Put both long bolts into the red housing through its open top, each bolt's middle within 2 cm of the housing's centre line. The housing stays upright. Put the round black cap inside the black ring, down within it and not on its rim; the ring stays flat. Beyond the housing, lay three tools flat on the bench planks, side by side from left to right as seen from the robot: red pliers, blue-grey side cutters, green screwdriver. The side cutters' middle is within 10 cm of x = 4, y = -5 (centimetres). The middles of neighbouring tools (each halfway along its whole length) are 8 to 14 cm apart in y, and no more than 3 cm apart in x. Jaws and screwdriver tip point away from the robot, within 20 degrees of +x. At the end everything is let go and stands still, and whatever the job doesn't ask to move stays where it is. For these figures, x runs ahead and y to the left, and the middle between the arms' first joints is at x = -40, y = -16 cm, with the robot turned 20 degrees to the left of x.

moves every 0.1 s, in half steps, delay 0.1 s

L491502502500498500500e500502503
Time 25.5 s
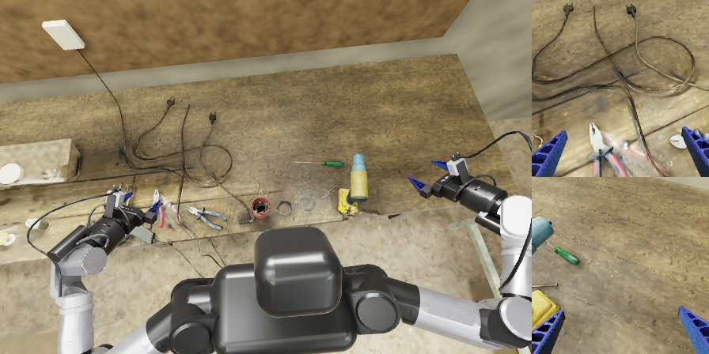C572 R629718329455556570583499555104e631668222 L396723305522558579596499473104e394687188

L471510504496492498500e496510511
L440520510493482498500e491518522
L414528515489474496500e487526532
L392538513485466494500e484530545
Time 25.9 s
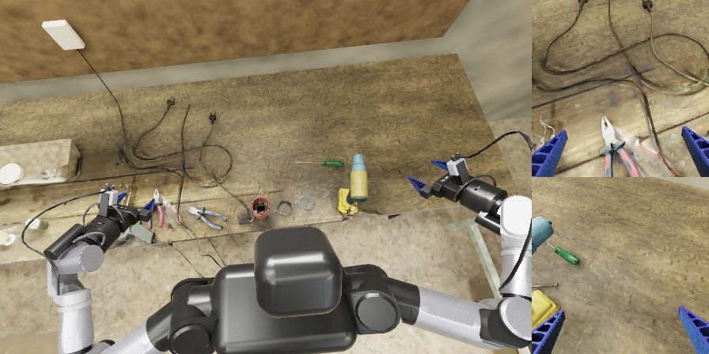C572 R629718329455556570583499555104e631668222 L387726306516560578598497482104e393690191

L376546511481460492500e482532553
L368554504479452488500e482532563
L365558496476446488500e484530569
L369562488474444485500e486524575
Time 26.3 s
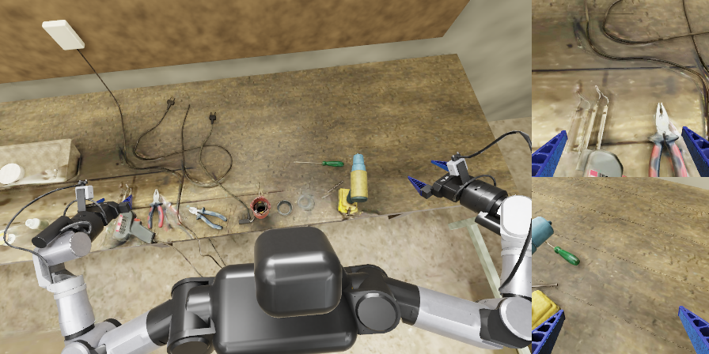C572 R629718329455556570583499555104e631668222 L361736307496571570598490515104e390696202

L379560478474440485500e487518580
L390558467472436486500e490512577
L409550458472438486500e492504576
L425540454473442488500e497496572
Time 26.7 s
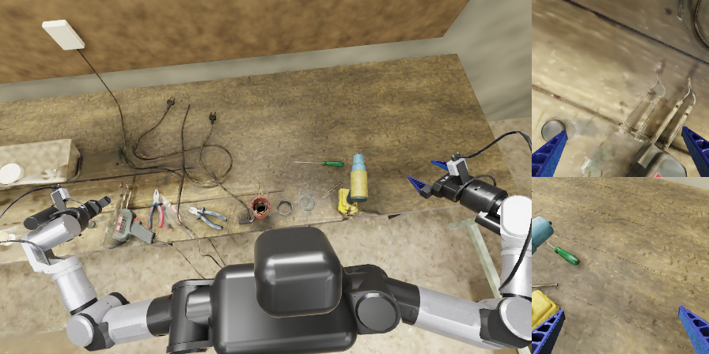C572 R629718329455556570583499555104e631668222 L337748301477585548580489558104e388699217

L442530449474444489500e498492564
L456520451478450491500e499490556
L470512457482460493500e501490544
L482508466486470495500e501492532
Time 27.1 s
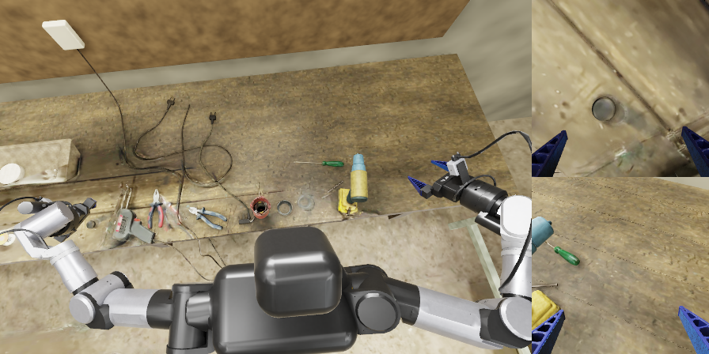C572 R629718329455556570583499555104e631668222 L325754290470593522552497586104e387698229

L490504480492482499500e500496517
L497500492497492500500e499498506
hold
hold
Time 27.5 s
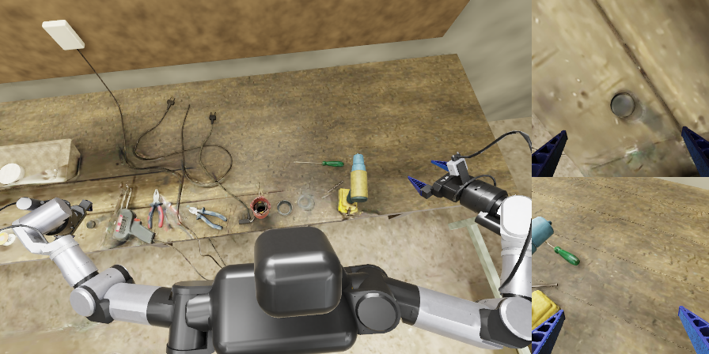C572 R629718329455556570583499555104e631668222 L323755287469594514542500591104e387697233

hold
hold
L497520500500500500460
L494540502500500500460
L493558500500500500462
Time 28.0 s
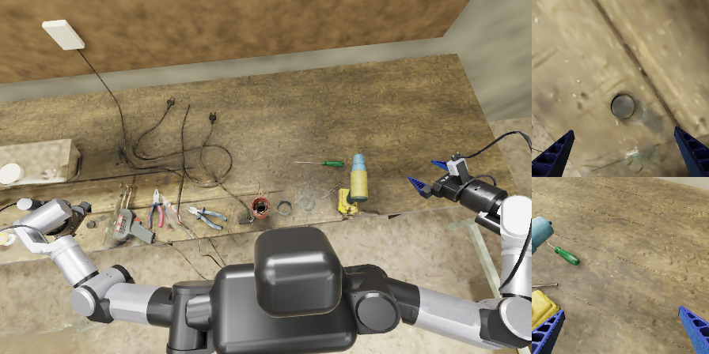C572 R629718329455556570583499555104e631668222 L323757287469594514541500591081e388698233

L491564502500500500481
L493556500500500500484
L494544502500500500490
L494528502500500500495
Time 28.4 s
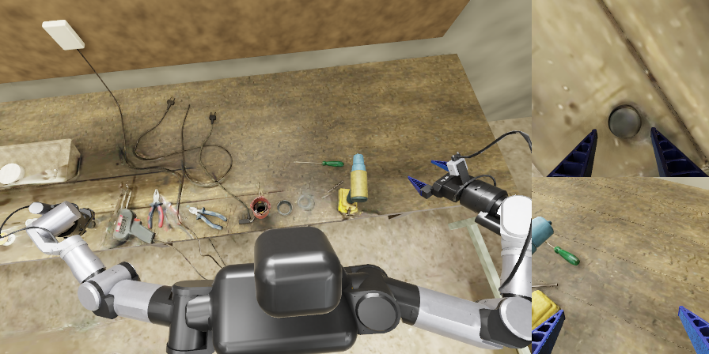C572 R629718329455556570583499555104e631668222 L322769287469594514541500591047e389701236

L497518502
L497508502498500501460
L498504501498500501460
L500502500500502500469
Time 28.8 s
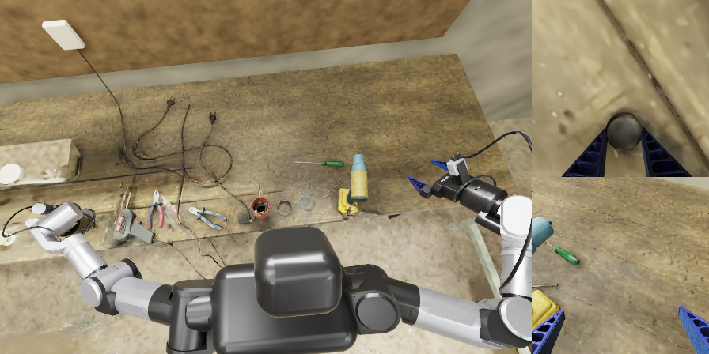C572 R629718329455556570583499555104e631668222 L321772288469594514541500591031e390702238

L500500500500500500470
L500500500501500502470
L500474500
L500446500
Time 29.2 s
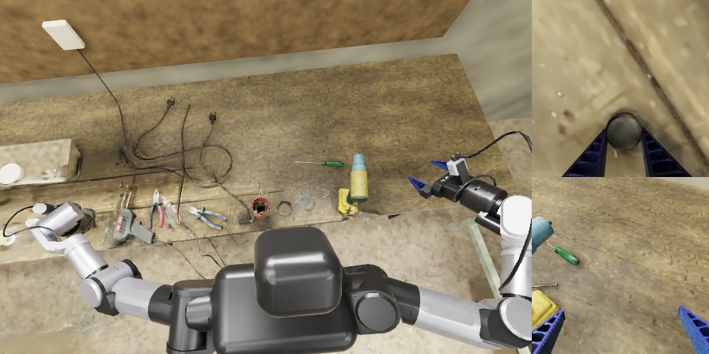C572 R629718329455556570583499555104e631668222 L321771287469594514541501591031e390701237

L500416503
L501404502
L524406505500510500490
L546414508500518500490
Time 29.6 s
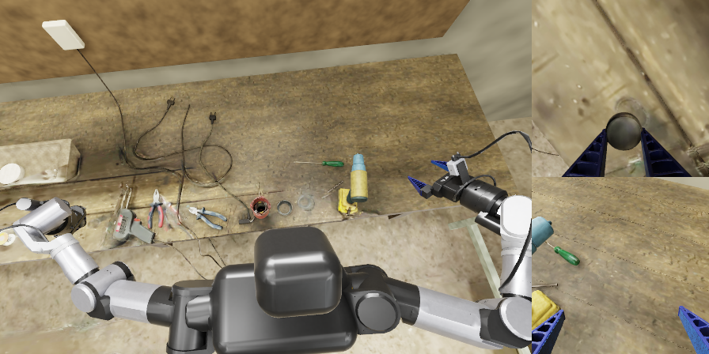C572 R629718329455556570583499555104e631668222 L322755287469594514543500591031e388696235

L558430507498522501490
L559438506497524502490
L546458505498518501490
L530472503500512503490e492472473
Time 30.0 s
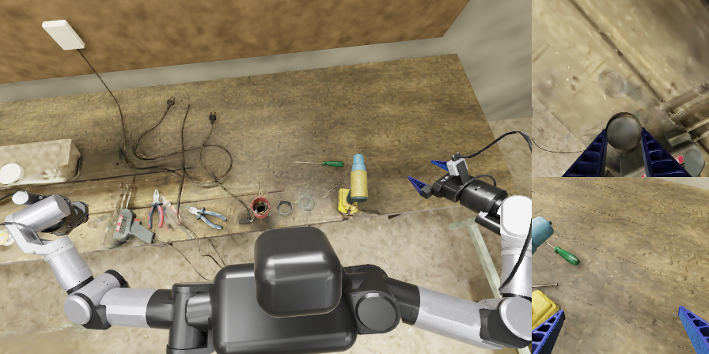C572 R629718329455556570583499555104e631668222 L333742289471594517555501583031e386694229

L514488499e493474478
L500496497
hold
hold
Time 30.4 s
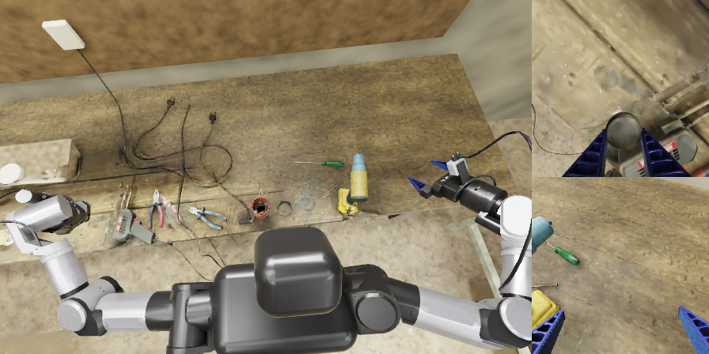C572 R629718329455556570583499555104e631668222 L336739289471594518558502581031e385691226

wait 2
L506502505500502497490e501500502
L519512518500506497490e500506507
L536526535501514494490e504516515
L561540554503522490490e507524522
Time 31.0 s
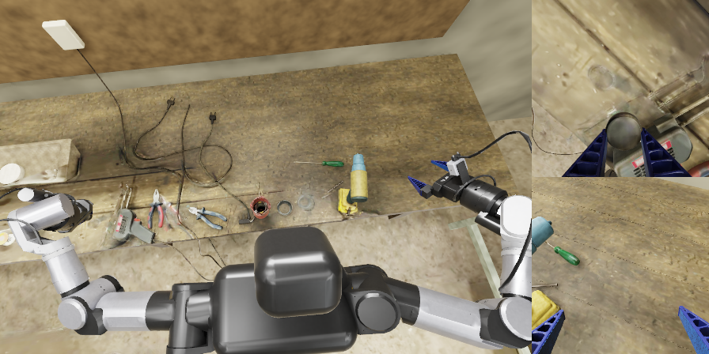C572 R629718329455556570583499555104e631668222 L338741291473595519561501580031e386692227

L584548572503528488490e510530533
L610552587502534486490e512534543
L637552602504542485490e517534552
L661548612504550485490e523534560
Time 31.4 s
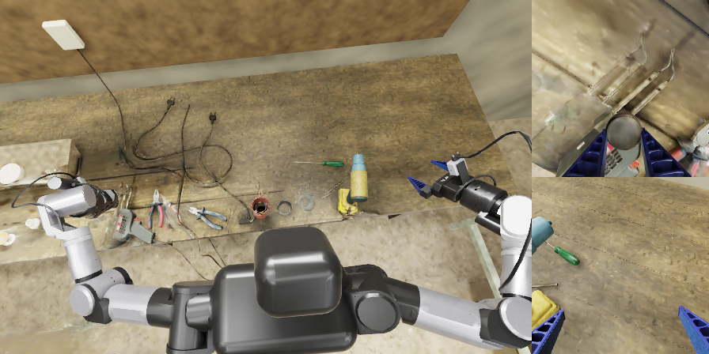C572 R629718329455556570583499555104e631668222 L357751307487596525576493565031e388698234

L687542613506556485490e530534570
L713530611506560485490e536530575
L734518599508566487490e544522585
L750504587510572490490e552514589
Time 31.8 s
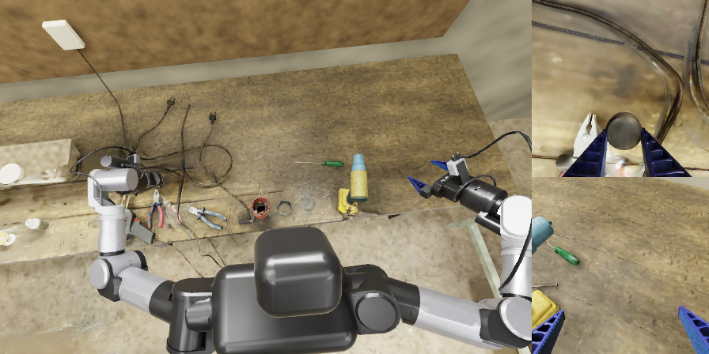C572 R629718329455556570583499555104e631668222 L397759329509595529594482530031e395704249

L760494563510574493490e558506591
L763482538509576496490e566496591
L758476507509578498490e570486587
L743476481510580503490e574476582
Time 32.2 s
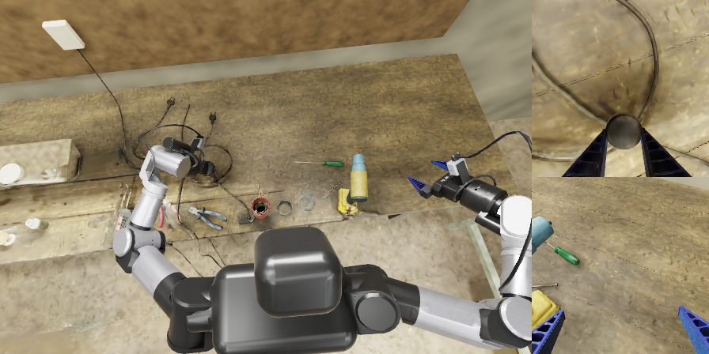C572 R629718329455556570583499555104e631668222 L450758340529592525594476477031e407705267

L722480456510578507490e576468575
L695486437510574510490e578462567
L664494422510570513490e578458557
L632502416508566517490e576456548
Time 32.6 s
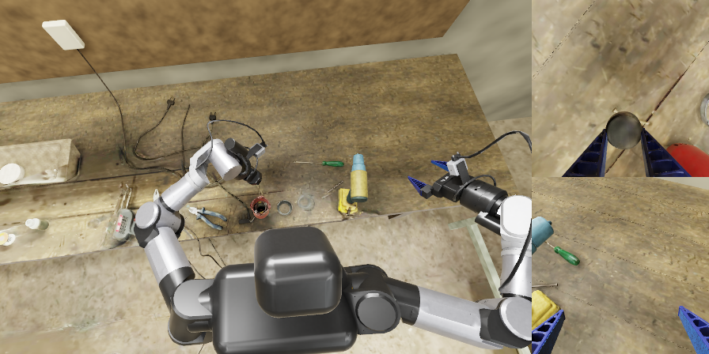C572 R629718329455556570583499555104e631668222 L493754330535593513570483430031e422698282

L602508413507560520490e573454540
L576512421508554521490e566456531
L550516430507546520490e558460524
L533518440506538518490e549464516
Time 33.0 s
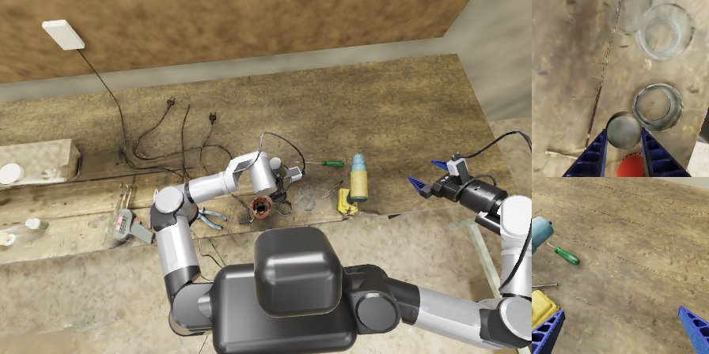C572 R629718329455556570583499555104e631668222 L513756314526596505537494407031e436690289

L518516454505530516490e538470511
L509512466504522512490e530478507
L504508482502512506490e515488504
L501504492500506503490e506496501
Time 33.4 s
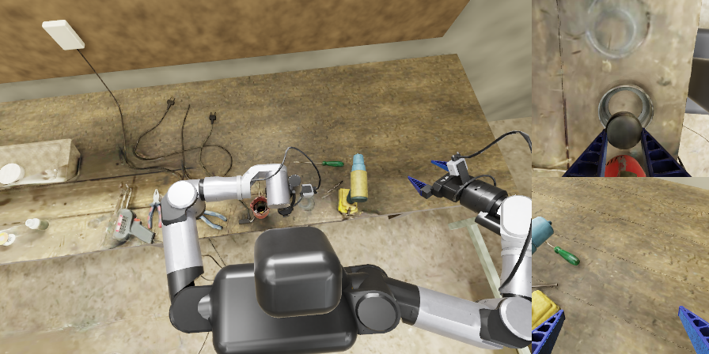C572 R629718329455556570583499555104e631668222 L516759306518598504520500402031e444685292

hold
hold
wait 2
L500516500
L501530502
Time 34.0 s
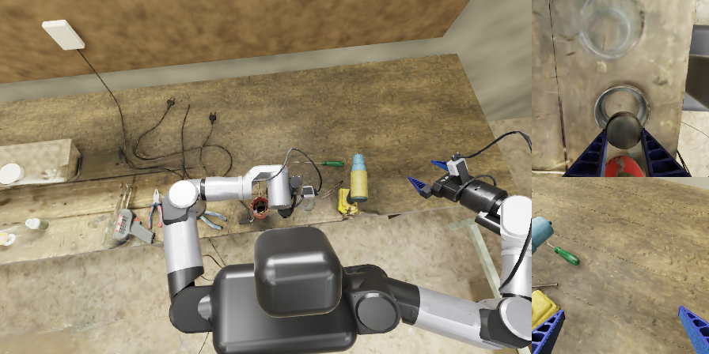C572 R629718329455556570583499555104e631668222 L517760305517598503518500402031e444684292

L501536502
L501534502
L501528502
L500520500
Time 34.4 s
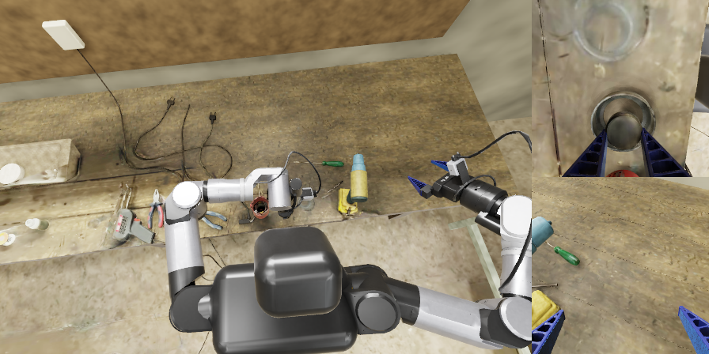C572 R629718329455556570583499555104e631668222 L517766305517599503518500402031e445687291

L500510500502500499514
L500504500502500499509
L502502499500500500507
hold
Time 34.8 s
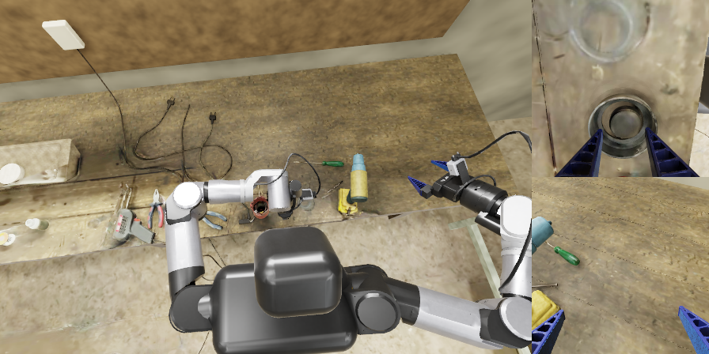C572 R629718329455556570583499555104e631668222 L517768305517598503518500402040e445689291

hold
hold
L500476500
L500454500
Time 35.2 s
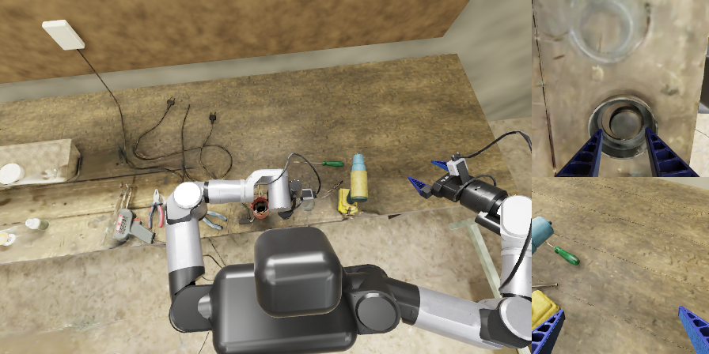C572 R629718329455556570583499555104e631668222 L517767305517599503518500402040e445688291

L502436503
L501434502
L501448502502500499486
L503464500502500499486
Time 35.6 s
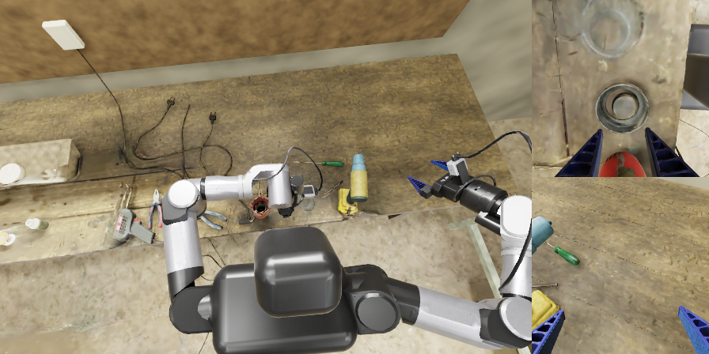C572 R629718329455556570583499555104e631668222 L517756305517598503518500402037e445683292

L502484499500500500492
L503492500
L499498498
hold
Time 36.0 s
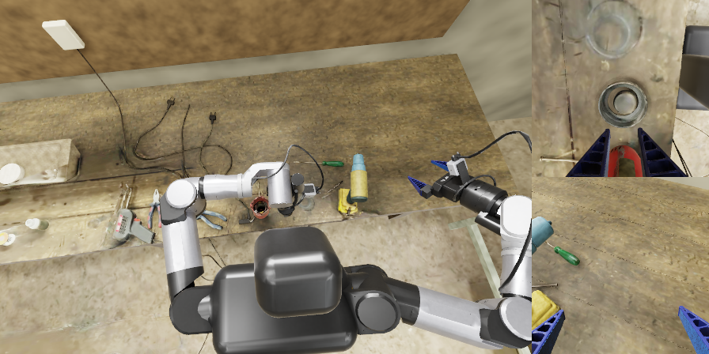C572 R629718329455556570583499555104e631668222 L517753305517598504518501402027e445681292

L498498504498496501500e503500500
L494500512497486502500e506500501
L488502527494470505500e506500501
L479504538489458506500e508500501
L473506548488446507500e508502501
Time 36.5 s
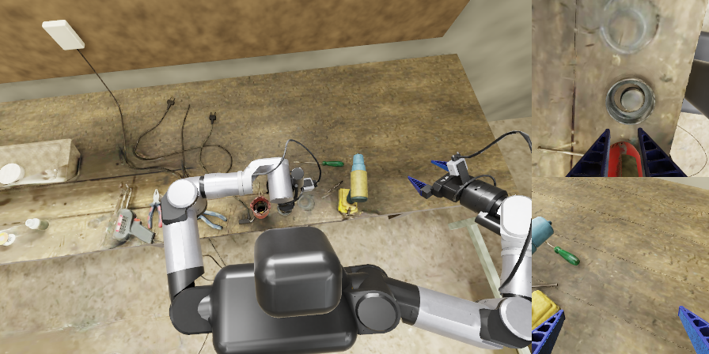C572 R629718329455556570583499555104e631668222 L515753309515599502533497405027e445681292

L467508552486434508500e511502502
L461508552483428508500e513502500
L455506554482422509500e514502502
L451506552480418510500e517504502
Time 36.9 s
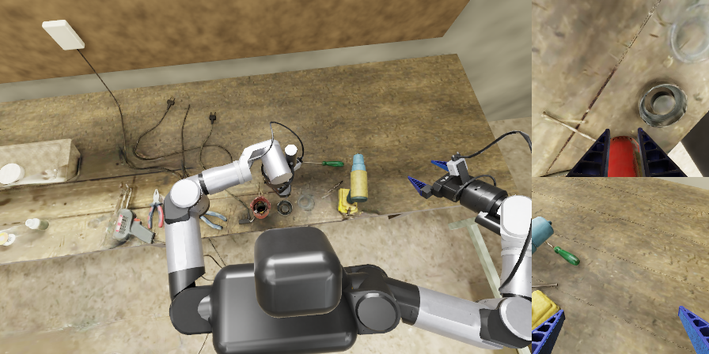C572 R629718329455556570583499555104e631668222 L508755319509600497573491433027e447681292

L451504544480418510500e518504501
L450502537480418510500e516502501
L454500532480422510500e517502500
L456500528482426509500e517502500
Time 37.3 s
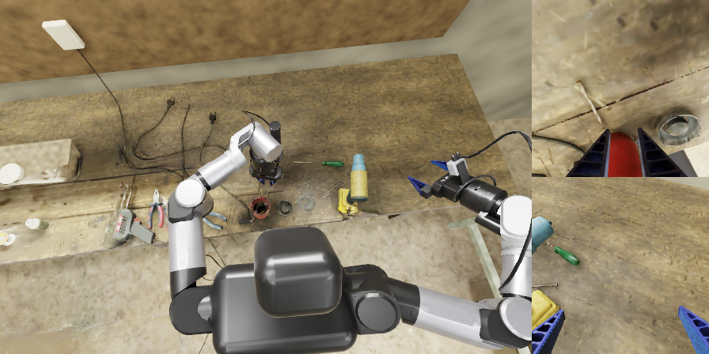C572 R629718329455556570583499555104e631668222 L498755327507599487599491487027e450682292

L461500522483432508500e513502500
L465498516485442506500e513502500
L473498510486454505500e510502500
L480498507490466503500e508500501
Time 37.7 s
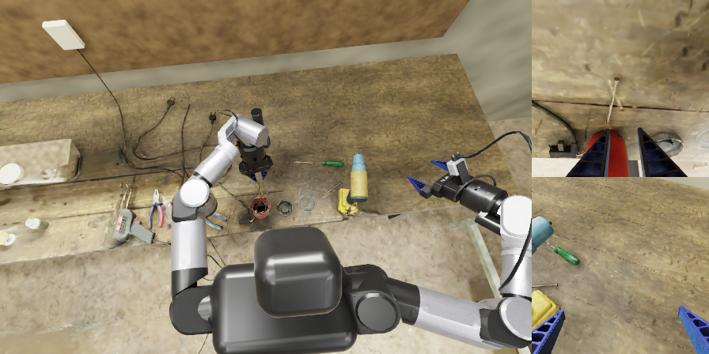C572 R629718329455556570583499555104e631668222 L491755331510597479594498533027e453683292

L489498506494480502500e504500499
L494498502498492501500e500500500
hold
hold
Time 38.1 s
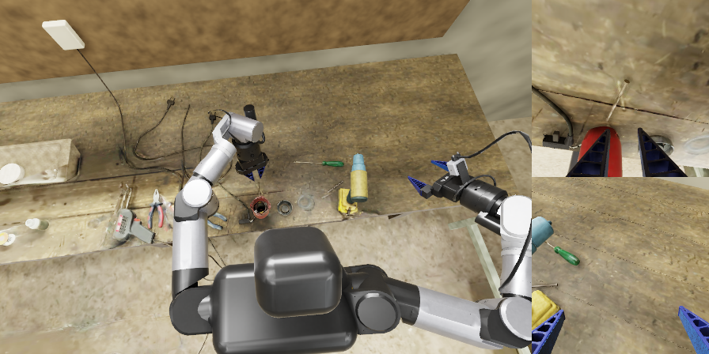C572 R629718329455556570583499555104e631668222 L489755331511597477590500544027e454683292

hold
hold
L503522500
L503542498
L504560495
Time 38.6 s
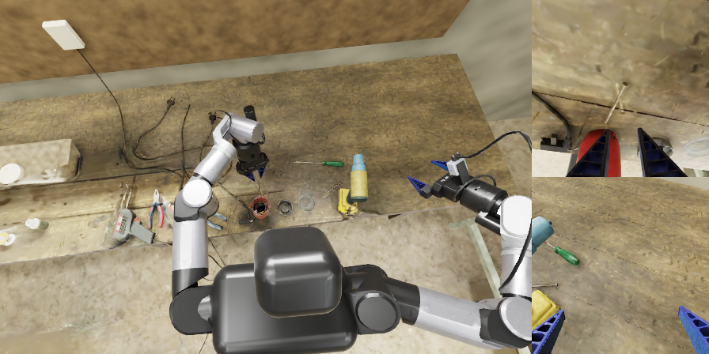C572 R629718329455556570583499555104e631668222 L489757331512597477590500545027e454684292

L504566495500498500500
L502558493498498501495
L501546494500498503495
L502528499501500502492
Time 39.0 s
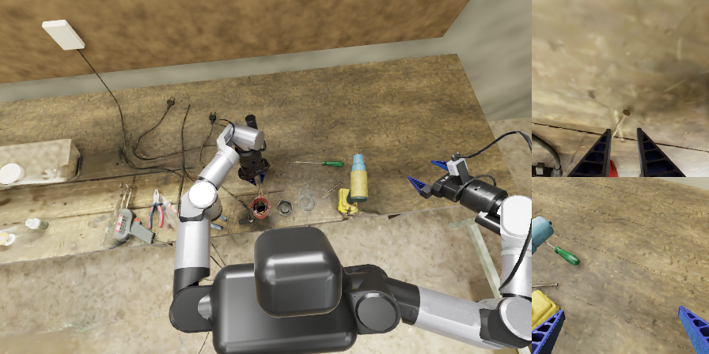C572 R629718329455556570583499555104e631668222 L490769330512597477589500545024e456690292

L498516497500500500494
L499508498500500500490
L499504498500500500491
L500504500500500500493
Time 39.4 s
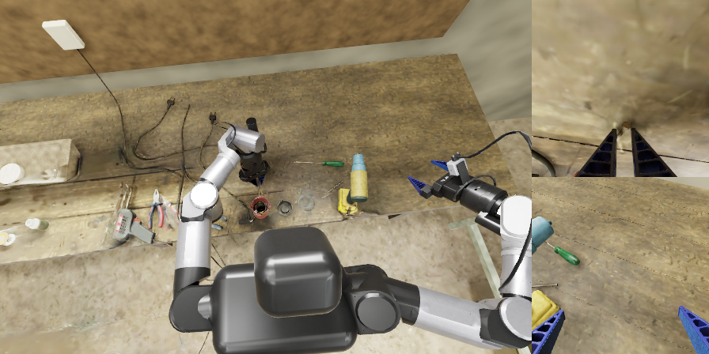C572 R629718329455556570583499555104e631668222 L490772330512597477589500545013e456691291

L500502500500500500495
L499500498500500500495
L499500498500500500495
L494480509500500500495
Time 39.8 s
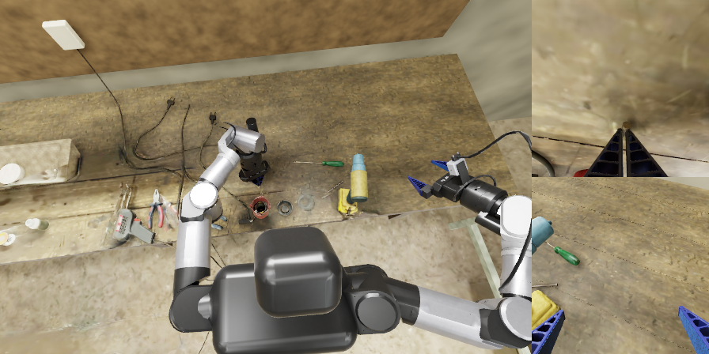C572 R629718329455556570583499555104e631668222 L490772330512597477589500545005e456691291

L490458517
L494438515
L499432508500500500505e499456506
L501446504e498464504
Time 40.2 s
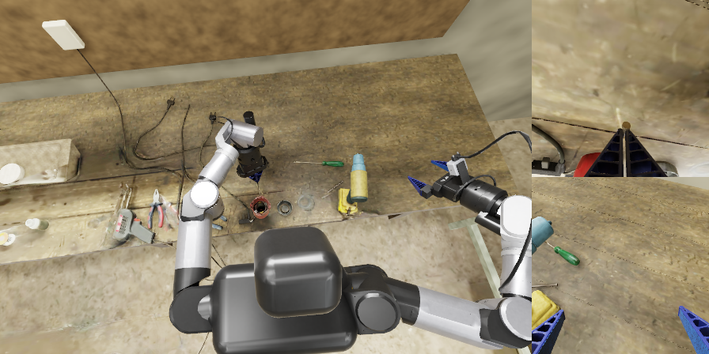C572 R629718329455556570583499555104e631668222 L489764332512597477589500546005e457687292

L494464505
L496484498
L502492499
hold
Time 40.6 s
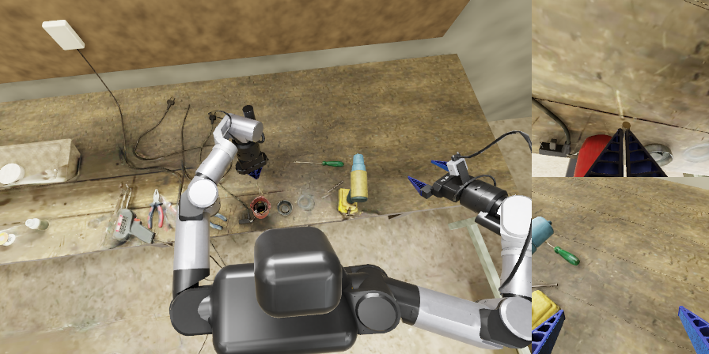C572 R629718329455556570583499555104e631668222 L489758333511597477589500545005e456683292

hold
hold
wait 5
L500500500500502497500e500500500
L504500502502506493500e490500500
